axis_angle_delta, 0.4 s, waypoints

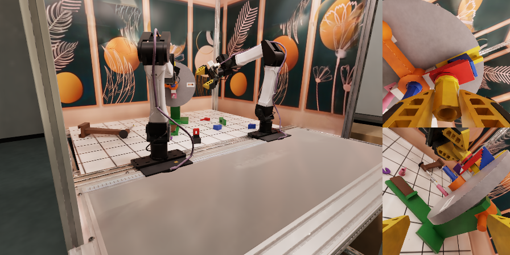R 345 -136 278, 29 91 -28, 77 -4 64, 92. L 372 39 305, 82 -57 2, -24 -33 91, 26. Camera -667 608 328, 80 -54 -26, -55 -83 0

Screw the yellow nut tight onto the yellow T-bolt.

right position: 0.0 0.0 0.0; rotation: -0.85 0.43 0.30 0.1; gripper: 9.3
left position: 0.7 -0.4 0.2; rotation: 0.82 -0.57 0.04 35.0; gripper: 1.2
